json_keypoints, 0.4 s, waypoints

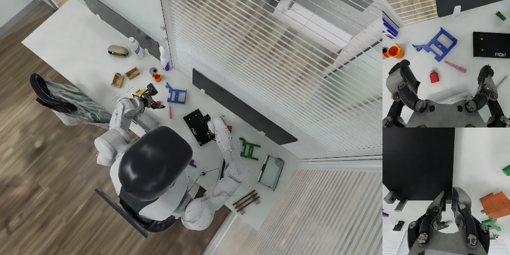R 439 -73 30, 1 -2 -100, 94 -35 1, 12. L 353 340 207, 77 -24 -59, -28 -96 3, 120. Camera 139 -96 1312, 17 13 -98, 63 -77 1
{"right": {"points": [438.2, -70.8, 150.1, 423.8, -67.2, 29.9, 454.1, -78.5, 30.3]}, "left": {"points": [260.5, 368.7, 277.8, 333.7, 272.4, 209.3, 372.4, 407.1, 205.0]}}

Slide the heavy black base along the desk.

{"right": {"points": [425.4, -39.6, 151.0, 415.4, -34.5, 31.2, 434.1, -41.6, 31.0]}}
